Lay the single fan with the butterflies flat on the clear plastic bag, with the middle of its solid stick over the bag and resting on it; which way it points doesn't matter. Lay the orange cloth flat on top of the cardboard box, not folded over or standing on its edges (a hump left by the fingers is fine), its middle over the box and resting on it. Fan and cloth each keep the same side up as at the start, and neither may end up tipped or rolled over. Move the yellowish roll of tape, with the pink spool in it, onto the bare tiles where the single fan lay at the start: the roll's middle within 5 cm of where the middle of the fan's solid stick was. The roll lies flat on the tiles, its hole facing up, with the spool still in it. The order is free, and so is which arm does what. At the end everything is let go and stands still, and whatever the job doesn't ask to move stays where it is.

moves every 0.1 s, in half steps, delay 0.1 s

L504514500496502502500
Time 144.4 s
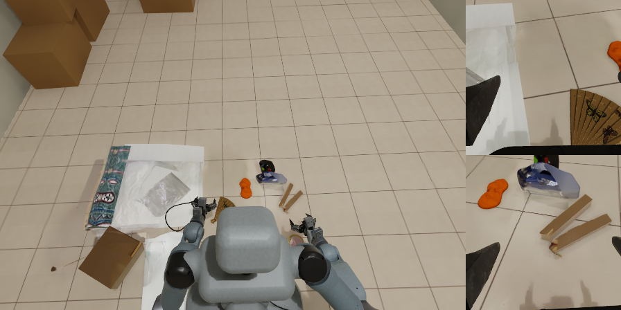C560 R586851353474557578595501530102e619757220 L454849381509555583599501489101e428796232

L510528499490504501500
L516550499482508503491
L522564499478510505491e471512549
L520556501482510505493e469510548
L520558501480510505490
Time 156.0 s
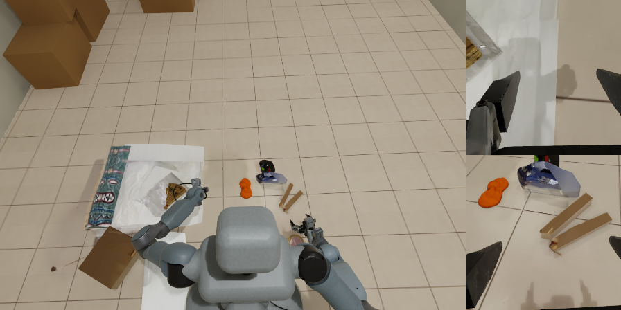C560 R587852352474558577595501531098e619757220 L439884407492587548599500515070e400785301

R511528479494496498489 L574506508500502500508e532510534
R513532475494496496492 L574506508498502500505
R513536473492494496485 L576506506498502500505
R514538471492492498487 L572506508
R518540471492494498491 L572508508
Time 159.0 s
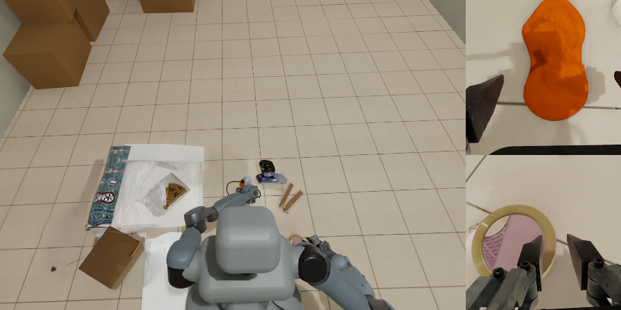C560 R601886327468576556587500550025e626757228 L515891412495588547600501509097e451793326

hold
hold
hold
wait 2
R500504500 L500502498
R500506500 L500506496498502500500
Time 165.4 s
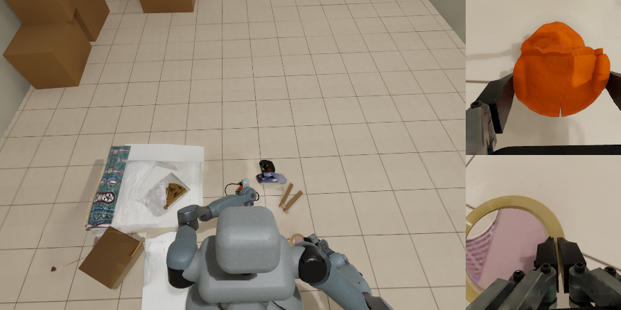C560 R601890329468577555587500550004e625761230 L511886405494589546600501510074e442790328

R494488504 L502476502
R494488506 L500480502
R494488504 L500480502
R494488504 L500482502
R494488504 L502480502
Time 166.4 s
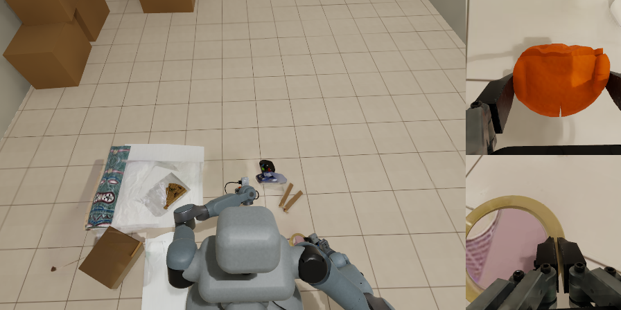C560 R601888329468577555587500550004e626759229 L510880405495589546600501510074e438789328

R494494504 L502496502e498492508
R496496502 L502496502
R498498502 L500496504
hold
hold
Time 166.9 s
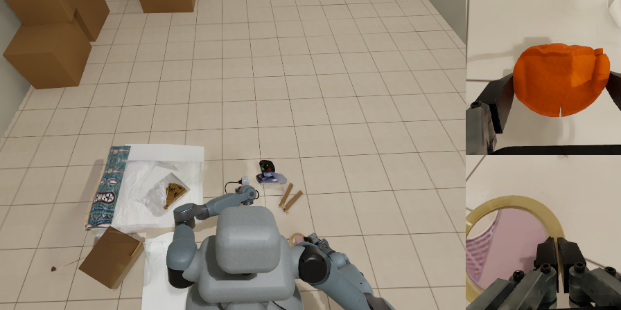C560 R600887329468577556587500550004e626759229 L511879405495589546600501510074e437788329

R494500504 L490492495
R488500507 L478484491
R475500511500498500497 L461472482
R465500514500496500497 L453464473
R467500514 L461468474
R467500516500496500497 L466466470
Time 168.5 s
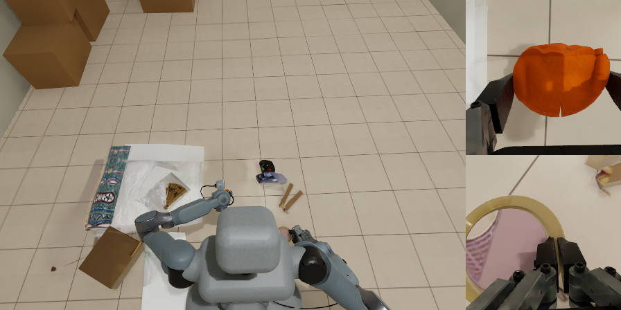C560 R577887340464577553582500557004e624769235 L475854388495588546599501510074e399775315

R457500520500494500497 L450460469
R457498520 L452460469
R457498520502496502497 L452460469
R457498520502496502497 L452462467
R459500518500494500497 L452462467
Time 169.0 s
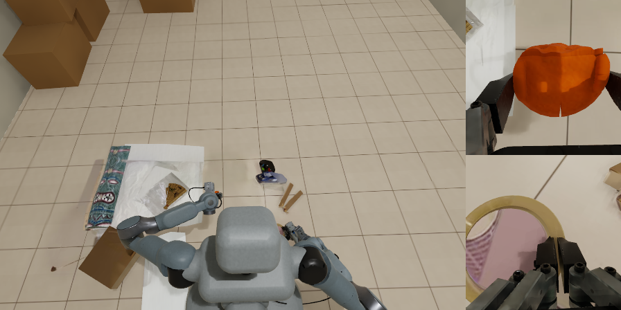C560 R568887345461577551580500560004e621774238 L462844381495588546599501510074e386765306

R457498520 L452460469
R457498522500496500497 L452460469
R457498520500496502497 L450460469
R457498520502494502497 L450460469
R457500518 L449460471
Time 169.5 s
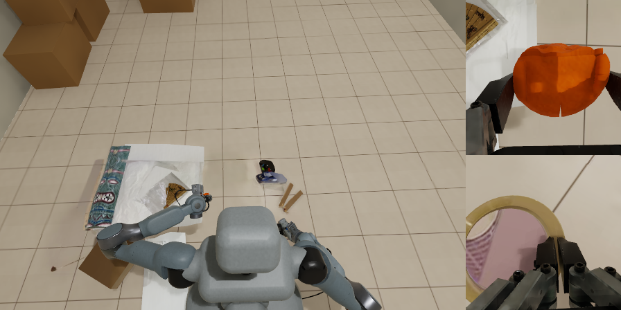C560 R558887350460577550578500563004e619780242 L448834374495589546600501510074e376752294

R459502518500496500497 L449460471
R459500518500496500497 L447460471
R461498520500494500497 L447460471
R459500518 L449460471
R459500520500496500497 L447458471
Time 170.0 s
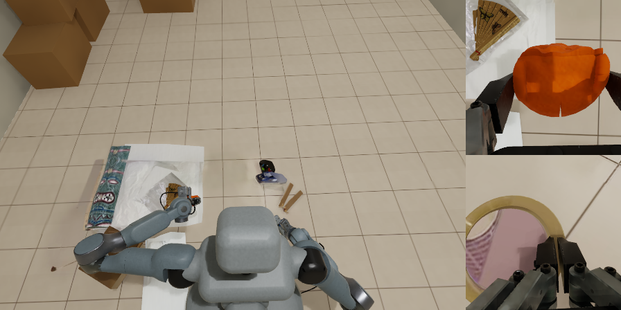C560 R548887354458577548575500566004e616785246 L435824366495589546600500510074e369734279

R457500518500496500497 L447458473
R459500520500494500497 L447460473
R459500518 L447462473
R459500518500496502497 L445462471
R457502518500496502497 L441470471
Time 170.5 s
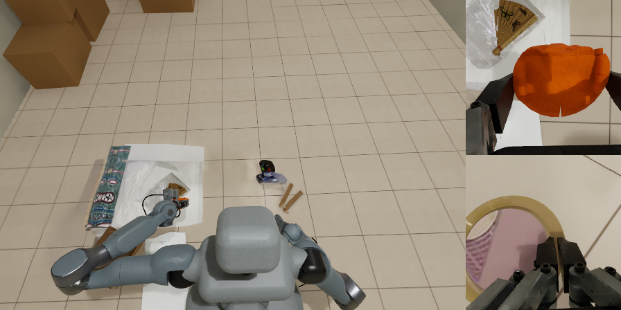C560 R539887359456577547573500568004e612791251 L421814359495589546600500509074e369714263

R459502520500494500497 L438476469
R459500518 L440482469e533416450
R459500518500496500497 L436492468e534420460
R459500518500496500497 L432502466
R461500518500494500497 L430506462
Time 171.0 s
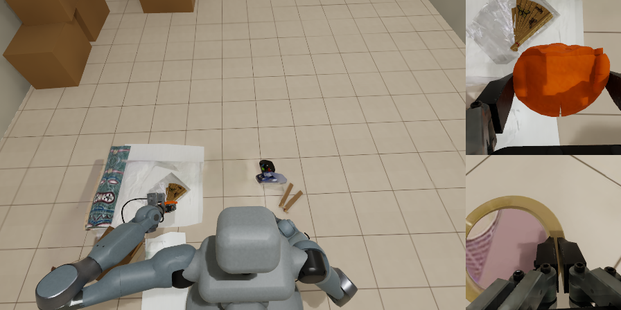C560 R529887363454577545571500571004e607795257 L407809352496588547600500508074e377695249

R459500518e488514533 L430508464
R459500518500496500497 L428508464
R457500518500494500497 L428508462e529454488
R459500518 L426508462e527456491
R459500520500496500497 L426510462
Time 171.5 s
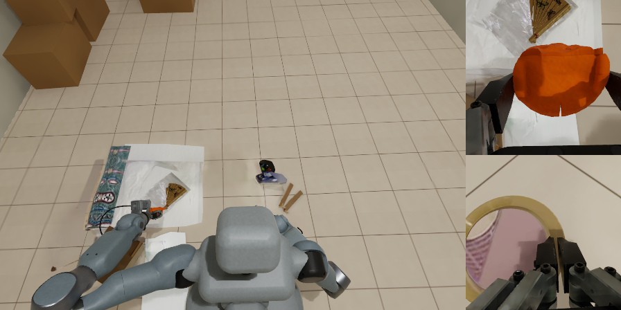C560 R519887368453577543568500573004e603799264 L391809344496588547600500508074e384684242

R459502518500494500497 L428508462
R459500518 L428506462
R459502518500496500497 L426506462
R457500518500494502497 L426506464
R461500518 L426506464
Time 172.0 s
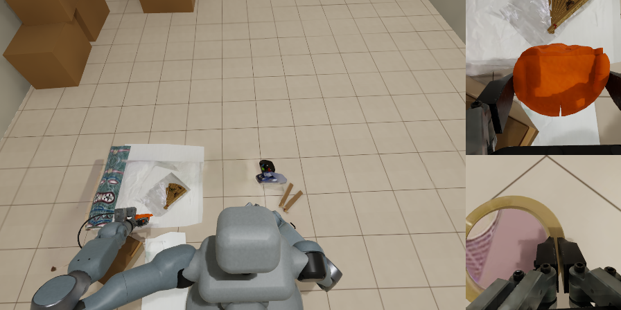C560 R511887372451577542566500576004e598803270 L376811336496588547600500508074e388678240

R461500520500496500497 L424506462
R459500518500494500497 L426506462
R459500518 L426506462
R461502518500496498497 L426506462
R459502518500496500497 L424506462
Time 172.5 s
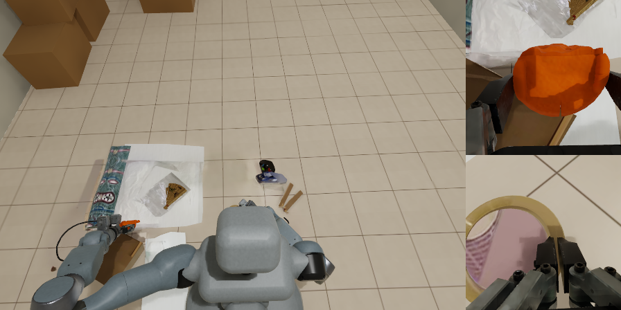C560 R500887377449577540562501578004e592805277 L358812327496588547600500509074e389677240

R459500518500494500497e484504537 L426508462
R459500518e484502539 L426506462
R459500520502496500497 L428506462
R459500518500494500497 L428506462
R459500518 L428508460
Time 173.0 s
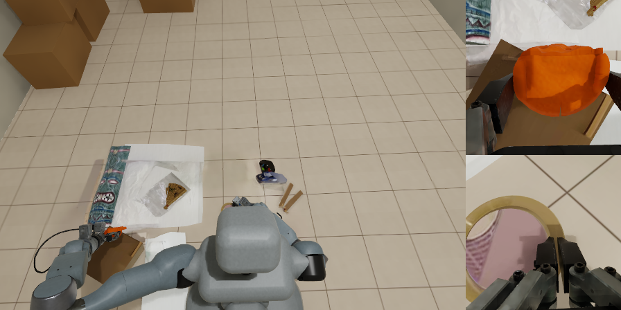C560 R490887381448576538559501580004e586807285 L342813319496588546600500509074e387679241

R461500520500496500497 L430508462
R457502518500494500497 L440520455e483514517
R459506520e482496545 L453530447e483518515
R465502516e488494541 L469530452
R473508515502496498497 L483536453
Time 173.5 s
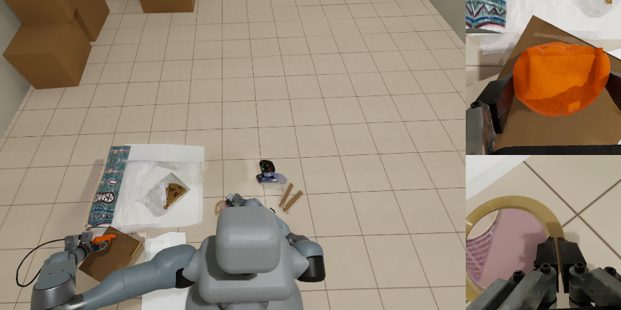C560 R481888386447577536557501582004e580807294 L329817308495588546600500509074e384682244

R473514511 L497544452
R473514511 L501552444
R477518509 L501552444
R481520511e490494528 L501550446
R486520507e496492530 L501544452
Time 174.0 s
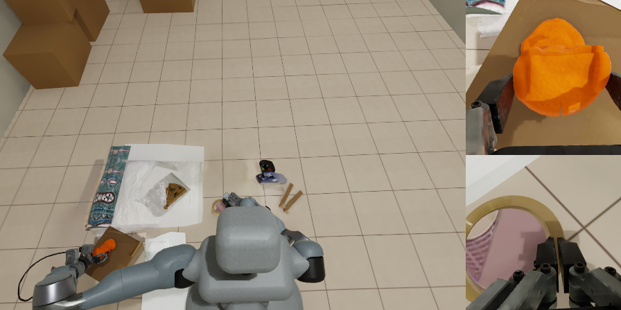C560 R475891388446577536556501583004e576807299 L328828297495588547600500509074e381687245

R490514505 L500530466
R492512506 L499526474
R488508503 L499524478
R490508503 L499524480
R492508504e503492522 L497518484
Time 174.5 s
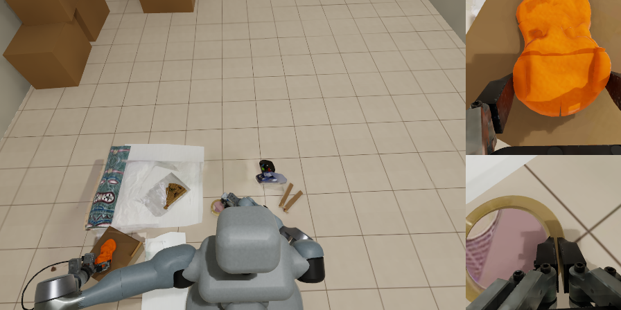C560 R473894389447577535556501583004e574806303 L329836289495589546600500509074e379691246

R494506504e507490526 L497514488
R496504506 L497512488
R496504504 L498510492
R494504502 L498512492
R492504504 L498514494
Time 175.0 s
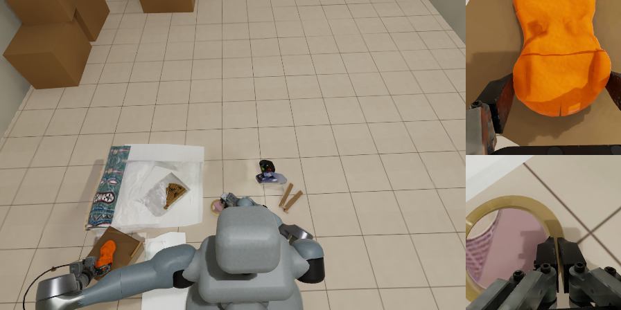C560 R472896390447577535556500583004e575805306 L329839286495589546600500509074e378693247

R492504504e503492520 L498512494
R494502502e505492518 L496506498
L496502500
hold
hold
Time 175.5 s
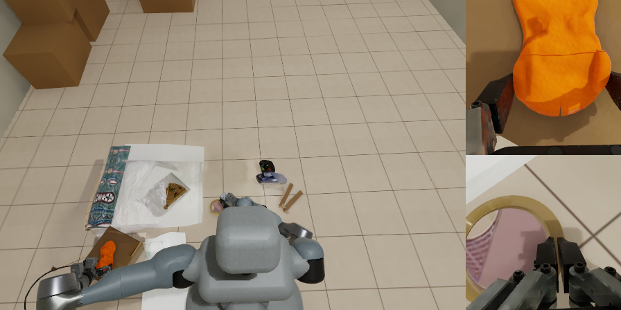C560 R471897390446577535556501583004e575804308 L329840285495589546600500509074e377694247

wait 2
R500500502500498500515 L498500500500500500524
R500500500500498500515 L500500500500500500524
R502500500500500500512 L500500500500500500518
L500500500500500500505
hold
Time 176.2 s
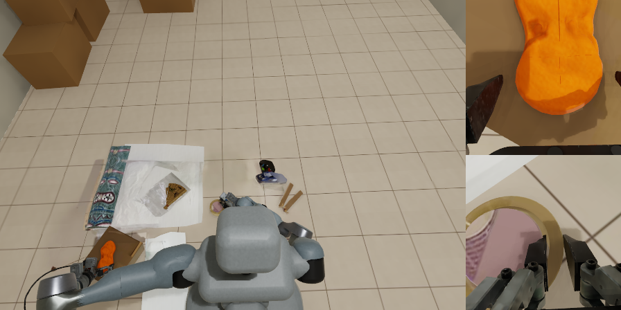C560 R471897391446576535555500583017e575804309 L329841285495589546600501510098e377694247

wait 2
R502492498 L500488500
R504486496 L500478500
R510466493 L500456498
R515452489 L502442498
R521430487502500502510e558486499 L500434500
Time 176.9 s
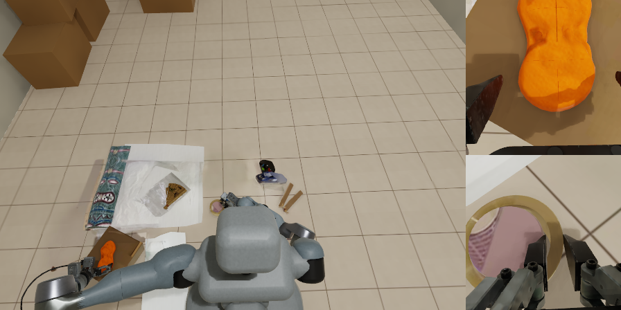C560 R473893389447577535555501583017e579803308 L329834285495589546600500510098e380690245

R523418483502500502510e566480502 L502436500
R529410482502498500530 L502436500
R523406477502498502525 L502436500
R517428485502498502526 L502452502
R511452489502498500514 L502466500
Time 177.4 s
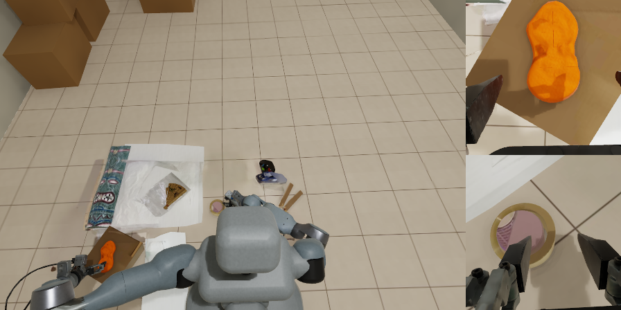C560 R480874385446577535555500583049e593799306 L328818285495588546599501510098e386680241

R504476494500500500508e525480521 L504484500
R502490500 L500494498
hold
hold
hold
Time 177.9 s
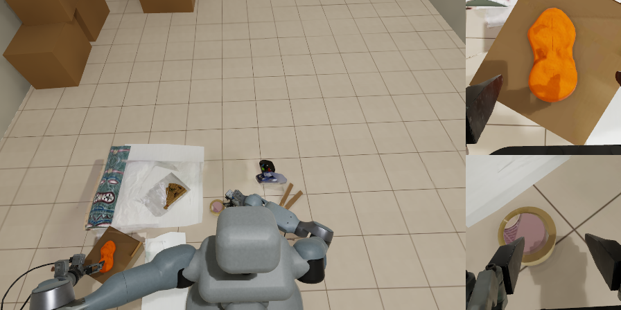C560 R481869384446576535555501583059e597797308 L329815286495588546600501510098e388678240

hold
hold
hold
hold
hold
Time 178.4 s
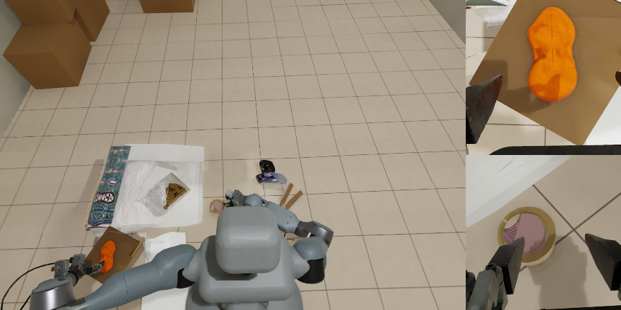C560 R481869384446576535555500583059e597797308 L329815285495589546600501510098e388678241

hold
hold
hold
hold
hold
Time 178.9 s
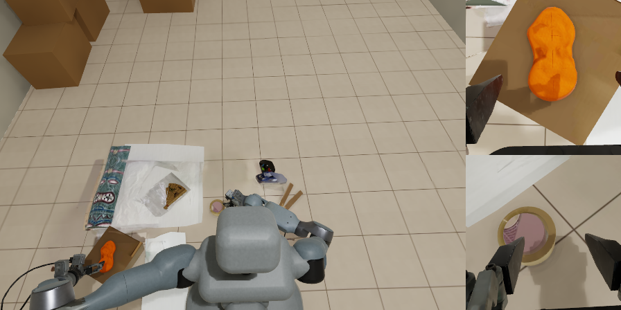C560 R481869384446576535555500583059e597797308 L329815285495589546600501510098e388678241

done
